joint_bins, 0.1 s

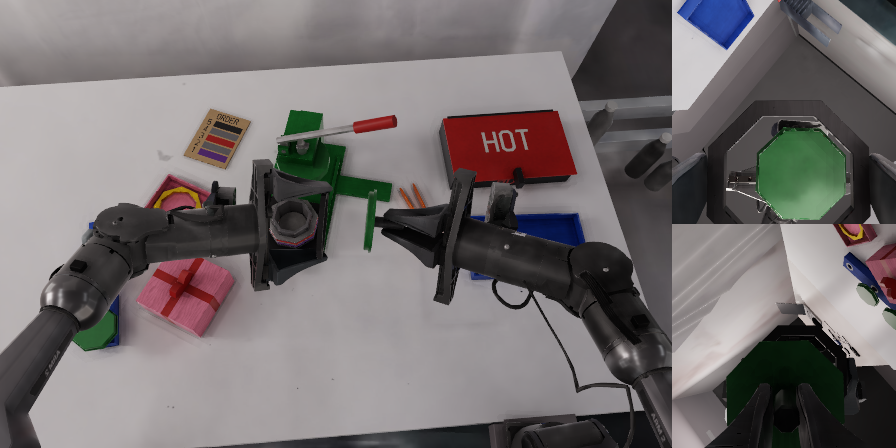R joints 11 65 -40 88 56 22, 255 -88 296, 46 86 -23, -62 12 -78, 12. L joints -22 82 -55 -86 59 -22, 270 6 284, 16 -94 -29, 64 -12 76, 81. Camera -3 0 860, 42 -3 -91, -7 -100 0

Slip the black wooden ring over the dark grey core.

124 127 129 127 132 128 0 126 130 122 143 124 126 170
